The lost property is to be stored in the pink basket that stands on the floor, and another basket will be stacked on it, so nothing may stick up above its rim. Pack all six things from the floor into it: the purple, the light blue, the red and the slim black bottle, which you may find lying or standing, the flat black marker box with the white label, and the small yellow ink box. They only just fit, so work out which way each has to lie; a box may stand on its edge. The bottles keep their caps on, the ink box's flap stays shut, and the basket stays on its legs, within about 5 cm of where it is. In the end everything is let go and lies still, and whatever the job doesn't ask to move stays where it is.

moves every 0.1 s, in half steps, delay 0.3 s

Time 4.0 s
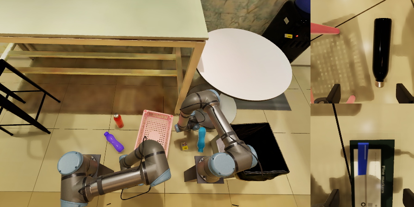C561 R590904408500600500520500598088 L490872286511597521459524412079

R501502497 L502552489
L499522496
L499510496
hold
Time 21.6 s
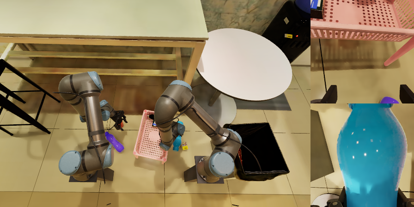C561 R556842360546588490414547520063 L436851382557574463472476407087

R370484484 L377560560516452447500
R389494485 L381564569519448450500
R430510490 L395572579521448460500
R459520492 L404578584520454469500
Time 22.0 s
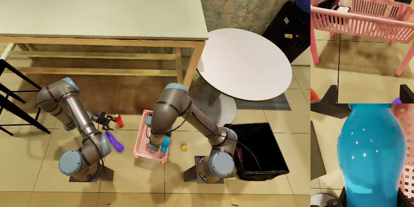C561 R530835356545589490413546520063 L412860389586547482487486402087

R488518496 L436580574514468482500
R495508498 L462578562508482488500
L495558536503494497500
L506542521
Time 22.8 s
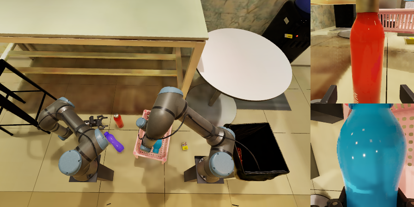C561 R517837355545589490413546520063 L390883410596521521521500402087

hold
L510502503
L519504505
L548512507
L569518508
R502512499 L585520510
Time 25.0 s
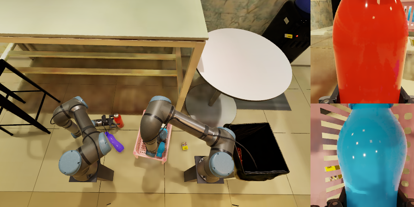C561 R525869353544589491413545519065 L417890415596521521521500402072

hold
hold
hold
R496490500 L498486501
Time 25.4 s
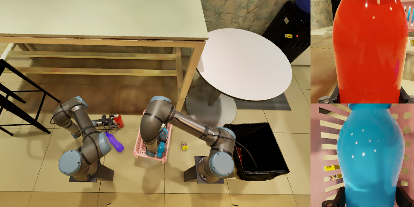C561 R525869353544589491413545519072 L417889415596521521521500402072

R490480502 L498474501
R478456504 L502442499501504502490
R471442507 L507420495502510506490
R471426507502506499500 L525400482502536516490
R478420509503512501500 L539400468504558526490
R506416510510532503500 L551410459505574535490
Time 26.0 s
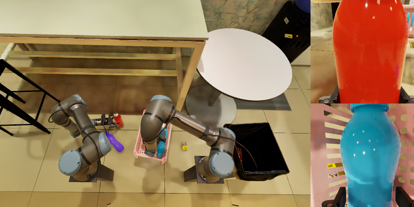C561 R523865354544589490413546519072 L418883415596521519520500402072

R535420514516550502500 L553424458507576536490
R566440515522568502500 L556436457510576537490
R577460516524574501500 L558438454512576536490
R589484513524578501500 L559440454515574539490
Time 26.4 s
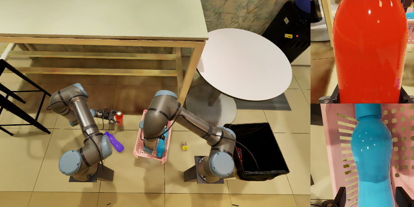C561 R521851355543590488416544532072 L425865409592537486484503401072

R588494511523580500500 L561442453518572540490
R590508511521580498509 L565446452520570542490
R589516509521580498509 L565448452522570541490
R590528506520580497508 L568450453526570541490
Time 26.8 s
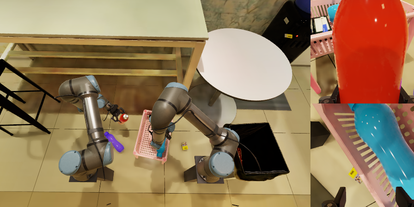C561 R536844358535592483441536573072 L435854401563560451439500421072

R588534505518580497500 L569452452530568540490
R585542504518580495500 L573454451536566538490
R583546505516580496500 L575456450540564536490
R578554502515582494500 L579458448543564535490
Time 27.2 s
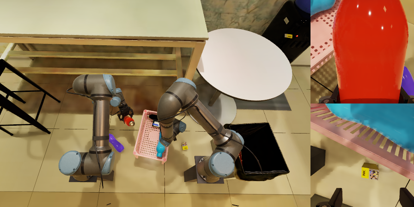C561 R552848359526594480487524596081 L448844392519579442411489455072

R574560502513582495500 L581460448545562534490
R565568501512582493500 L584464446550560530490
R562570500512580493500 L587468447553560527490
R552576497510582494500 L594480443555556522490
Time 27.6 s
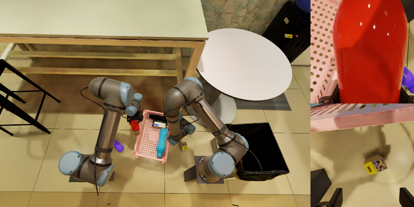C561 R567857360518596478538514592080 L462836382479591466404474490072

R548580497510582494500 L599488441556554517490
R539588496509582495500 L586516444540536510490
R536594495508578493500 L569536452526524507490
R525596493505560496500 L537544473510508503490
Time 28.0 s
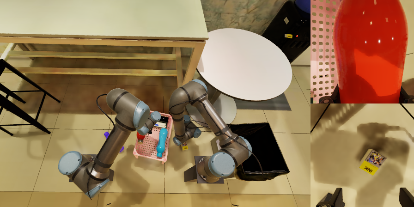C561 R578870360510597478579505561080 L479831372459590510410458513072

R518594491503542497500 L518540485504504500490
R508570493502520499500 L501522497
R504546494500508500500 L502512499
R501518497
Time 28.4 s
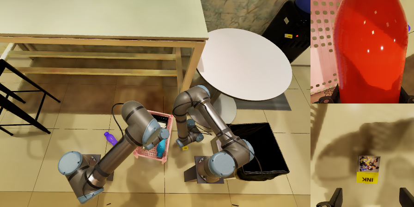C561 R584887359504598479598500520080 L490836365458586530415451519072

R500508500
hold
hold
hold
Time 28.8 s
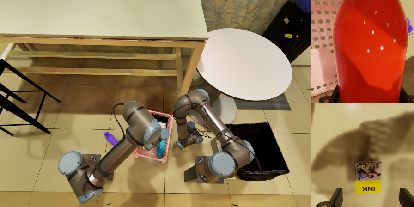C561 R585895358503598479599500514080 L490838365458586530414452518072

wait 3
R501510497
R500522494
R499548487500496500500 L496512500
R496566484500494500500 L493524498
R499562485 L487554499
R500548489 L481574501
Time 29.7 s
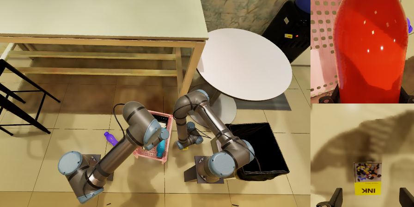C561 R585898358503598479599500514080 L490838365458586530414452518072

R502534493 L475594503
R502532493 L474596506
R500526496 L477586507
R500524496 L481574505
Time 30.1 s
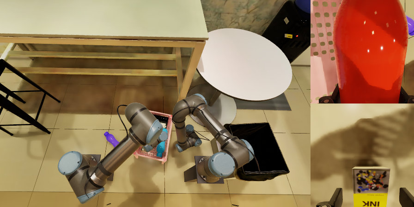C561 R585908355503598479599500517080 L488849364458586530414452518072

R499514498 L487552505
R501508497 L489540504
R500500500500500500460 L491526505
R500498500500500500460 L493524503
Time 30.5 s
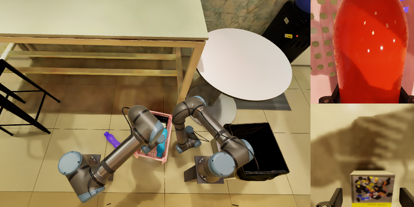C561 R585914354503598479599500517080 L484866365458586530414452519072

R500496500500500500460 L497514503501500502514
R500496500502500499460 L499508503501500502510
R499496503502500499460 L499500503500500500510
R497496503502500499460 L497500499500500500507
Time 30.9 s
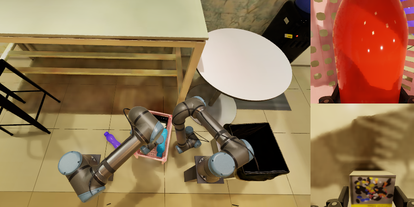C561 R585914354503598479599500517060 L482870365458586530414452518072

R498498501500500500460
hold
hold
hold
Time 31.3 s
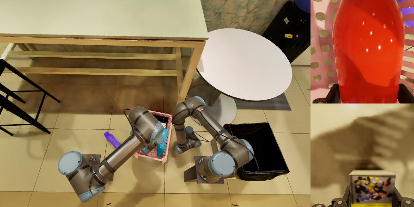C561 R585913354503598479599500517054 L482870365458585530415451518081

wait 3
R500488500 L507488497
R500476500 L512478493
R501446502 L522456485
R499424503500496500490 L526444479
R492388507500484500490 L521424477499496498500
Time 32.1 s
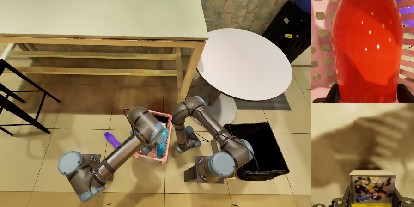C561 R585912354503598480599500517054 L483869365458585530415451518081

R485370510500472500490 L509416479499494496500
R471358520503462501490 L466412485495482493500
R462362525503456501490 L432416490492474490500
R450366532503452501490 L383434498488460485500
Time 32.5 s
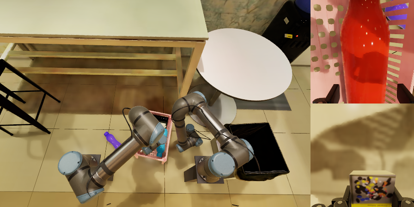C561 R584896354505598480597500522054 L487858362458586530414452517081

R443368537500450500490 L364450503488454481500
R433376543500452500490 L346478505490450478506
R426380548500452500490 L346494507493450477506
R417390551502452499490 L347516509495452476506
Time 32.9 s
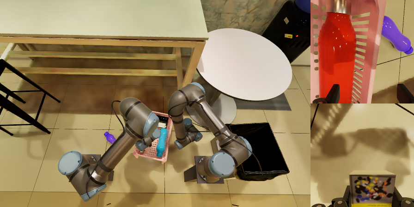C561 R577871359509598483587500549054 L472844360460590517409459504081

R412394555500450500490 L346528507495452476500
R403406559500452500490 L351548508497454475500
R398412565500452500490 L355560508500452477500
R391424567500452500490 L368584508504454477500
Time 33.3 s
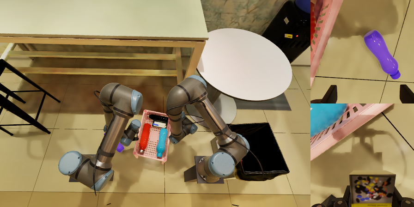C561 R561847369515598487565500576054 L441844362473596501407474472087

R386432571499452498490 L379596508504454477500
R386458571499458498490 L402618507507456478500
R390478570499462498490 L417628508507456480500
R416514554500476500490 L449624502508470486500
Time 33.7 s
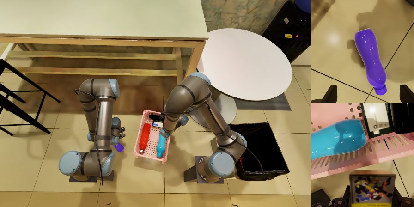C561 R544833380518598491542500591054 L418856364487599496416487448087

R437538537499486498490 L468612500505480492500
R470548516 L489578498503494497500
R486540508 L493554498
R500522500 L499522498
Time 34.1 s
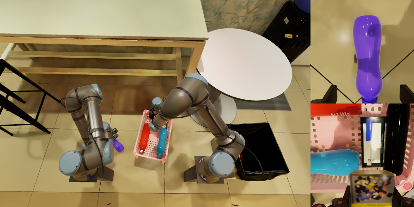C561 R524832392520598496522500598054 L404880365499600500430499429087

R501510502 L499512498
L500502496
hold
hold
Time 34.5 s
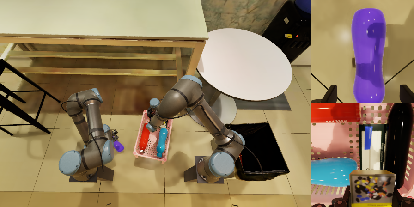C561 R522836393521598496521500598054 L403887365500600501431500428087

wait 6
L500512500
L499522498
L500552494
L500572489
L499590492
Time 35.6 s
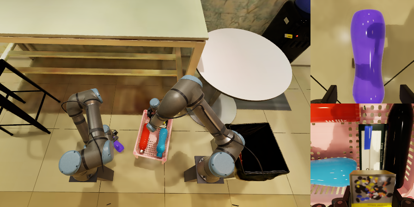C561 R522836393521598495521500598054 L404889365500600500431500428087

L499588496
R498514501 L500572500
R497526503 L500552500
R496556506 L501538502
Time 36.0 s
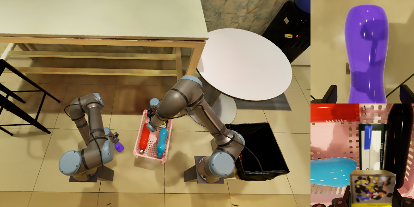C561 R522836393521598495521500598054 L403901363500600500431500428087

R496578506 L501534502
R499586503 L499528503
R500580500 L501522502
R500558500 L501514502
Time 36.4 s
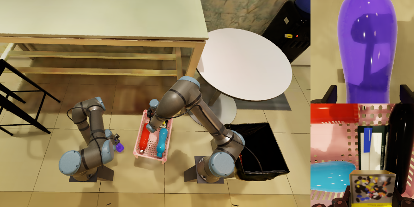C561 R522843394521598495521500598054 L403911363500600500431500428087

R500544500 L501508502
R498528501 L501502502500498500460
R500524500 L499500503500498500460
R498514501501500502514 L499498503500500500460
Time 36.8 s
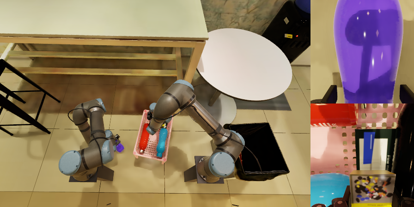C561 R522856394521598495521500598054 L403914363500600500431500428087

R500508500501500502507 L499496503500500500460
R498502501500500500507 L499496503500500500460
L499498503500500500460
L499498503500500500460
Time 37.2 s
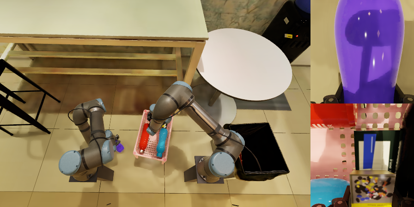C561 R522860394520598496521500598056 L404915363500600500431500427064

hold
hold
hold
hold
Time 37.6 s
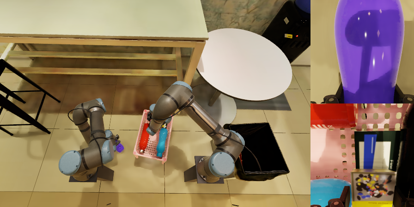C561 R522861394521598496521500598061 L403914363500600500431500428064

hold
R497488499 L500488500
R496474500 L500476500
R488448502 L501442502
R483432506 L503418501500502500490
R488412507501504504500 L515384501500512500490
R495402508502508506500 L525370499500520500490
R529384515502516510527 L546360497500530500490
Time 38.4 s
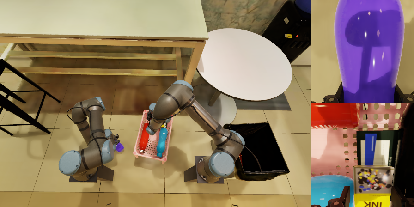C561 R521855394521598495521500598061 L404907363500600500431500427064

R557374521503524514527 L559362497500534500490
R596382527505528518526 L578370496503538501490
R612400530506530517514 L586374495503538501490
R632424531508528516500 L598386493502538499490
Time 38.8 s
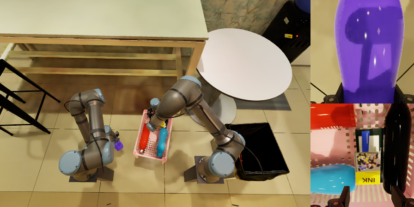C561 R523837395517598495527500596068 L409884362500600499422500437064

R638434531508528516500 L603390490500538500490
R626454527507522512500 L613400489500536500490
R611464526505518509500 L620404488500536500490
R575480516504508505500 L624414489500536500490
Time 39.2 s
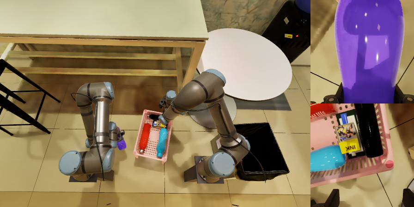C561 R544819400506600497545501589088 L425861361500600500409500458064

R552486512 L628420487500538500490
R519494505 L634430487500538500490
R508496505 L637436488500538500490
R501496502 L643446488502536499490
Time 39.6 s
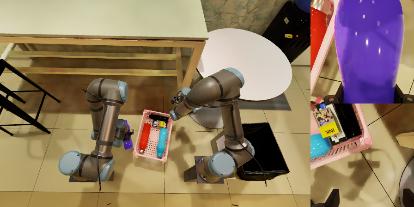C561 R563814404500600499553501585088 L448844359500600500402500480064

R499496503 L645454487502536499490
L647472487500534500490
L645486487500530500490
L618516489500520500490
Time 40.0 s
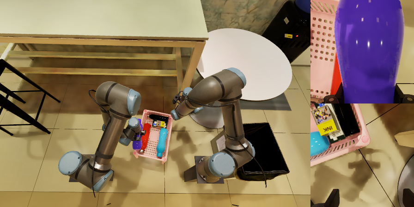C561 R565813404500600499553501585088 L476831356500600500400500506064

L591536491502510499490
L547546495
L524538495
L504522499
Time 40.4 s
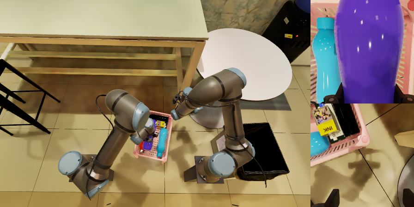C561 R565813404500600499553500585088 L497831354500600500402500520064

L504510499
hold
hold
hold
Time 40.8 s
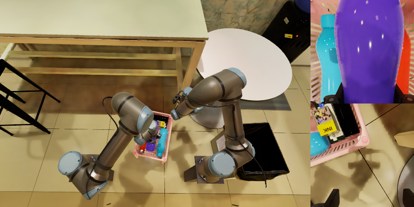C561 R565813404500600500553500585088 L502837354500600500402500521064

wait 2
L500512500
L501522497
L502552495
L505570492
L502590495
L501592497
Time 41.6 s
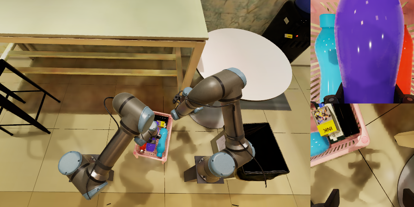C561 R565813404500600500553500585088 L502840353500600500402500521064

L498582501
L500566500
L500546500
L500536500
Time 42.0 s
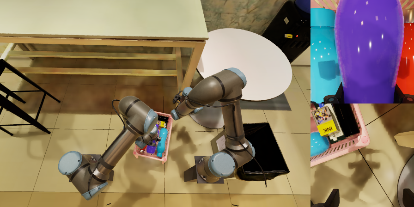C561 R565813404500600500553500585088 L503856353500600500402500521064

L498530501
L498530501
L498528501
L500522500
